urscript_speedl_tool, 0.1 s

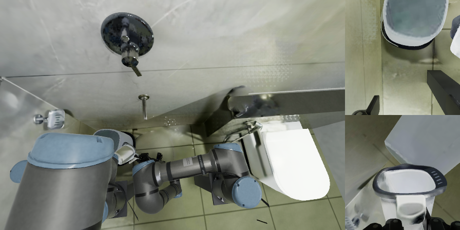R -198 1084 72, -94 13 32, -15 69 -71, 26. L -469 859 -10, 0 100 0, 99 0 10, 87. Camera 1457, 6 94 35, 100 -6 0

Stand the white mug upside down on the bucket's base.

speedl(in_tool([-0.017, -0.030, 0.035, 0.16, -0.13, 0.21]), a=5) # right
rq_move(255) # right
speedl(in_tool([0.000, 0.000, 0.000, 0.00, 0.00, 0.00]), a=5) # left
rq_move(1) # left
